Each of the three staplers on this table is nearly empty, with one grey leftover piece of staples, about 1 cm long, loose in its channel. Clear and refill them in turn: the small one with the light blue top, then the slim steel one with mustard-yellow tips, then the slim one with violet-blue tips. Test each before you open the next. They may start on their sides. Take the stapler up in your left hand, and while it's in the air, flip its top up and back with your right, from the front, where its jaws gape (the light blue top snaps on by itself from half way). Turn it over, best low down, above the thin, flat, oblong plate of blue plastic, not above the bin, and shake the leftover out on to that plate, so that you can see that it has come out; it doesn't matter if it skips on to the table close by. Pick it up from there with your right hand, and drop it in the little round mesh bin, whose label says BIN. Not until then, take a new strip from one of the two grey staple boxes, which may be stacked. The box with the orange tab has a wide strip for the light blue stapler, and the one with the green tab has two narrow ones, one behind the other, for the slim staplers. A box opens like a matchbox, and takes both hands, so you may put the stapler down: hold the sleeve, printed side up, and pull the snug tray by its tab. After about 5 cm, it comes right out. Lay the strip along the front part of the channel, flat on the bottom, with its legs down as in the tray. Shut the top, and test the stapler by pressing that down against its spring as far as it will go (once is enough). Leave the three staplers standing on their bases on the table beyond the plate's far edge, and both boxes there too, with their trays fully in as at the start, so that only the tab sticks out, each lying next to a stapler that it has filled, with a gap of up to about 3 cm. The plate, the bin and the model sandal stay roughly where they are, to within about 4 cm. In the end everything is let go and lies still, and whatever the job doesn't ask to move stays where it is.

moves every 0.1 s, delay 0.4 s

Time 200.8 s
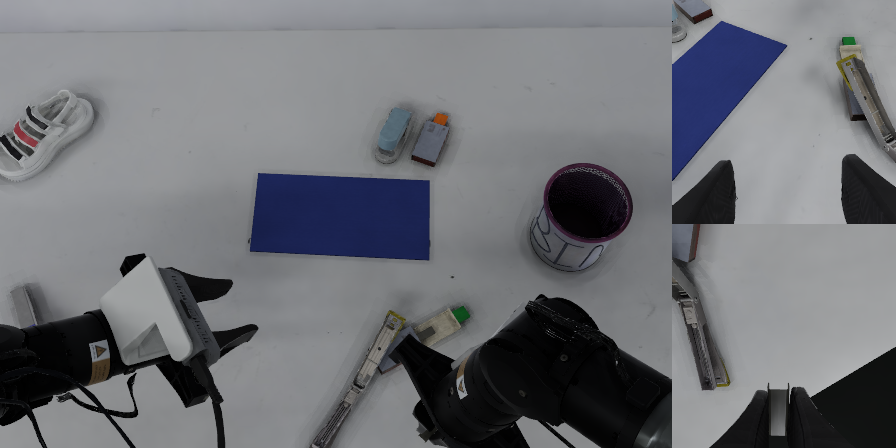C563 R521689299478598500570516430007 L477686327576552540547500412044

L492508507498495501500
L494509505498496501500
L495509503498497502500
L496509503498497501500
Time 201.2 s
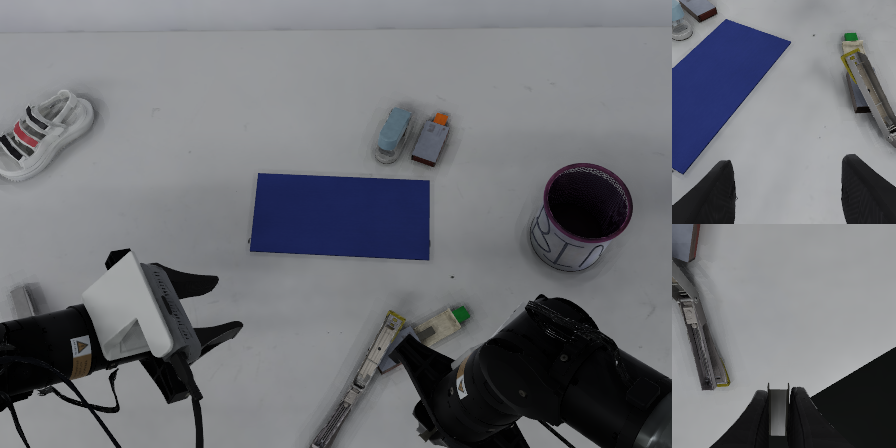C563 R521689299478598500570516430007 L474686327576552539546500411044

L496508504498496501500
L496507505498495500500
L496508506498495500500
L496508506497495500500
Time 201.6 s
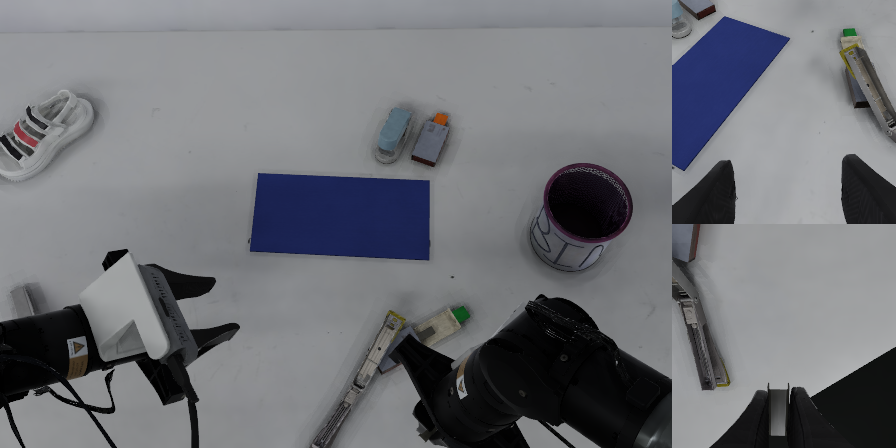C563 R521689299478598500570516430007 L474686327576552539545501411044

L495508506497495501500
L496508505497495500500
L496507504497495500500
L498506503498497500500
L499504501
L500502499
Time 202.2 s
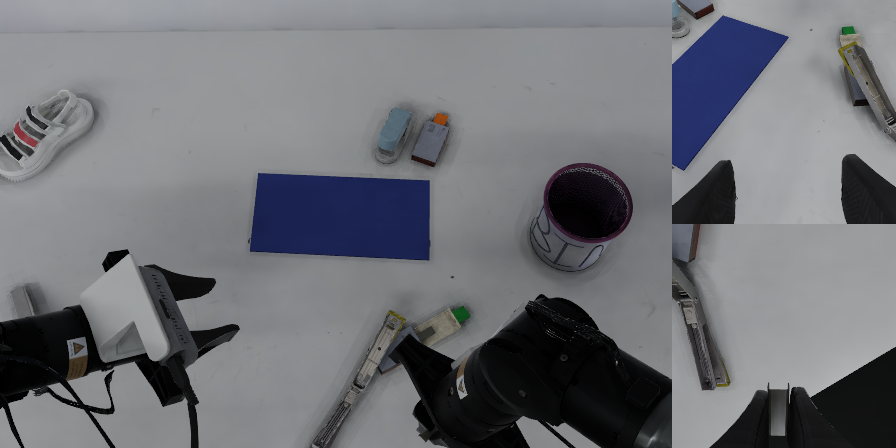C563 R521689299478598500570516430007 L473686327576553539545501411044

L500501499
hold
hold
hold
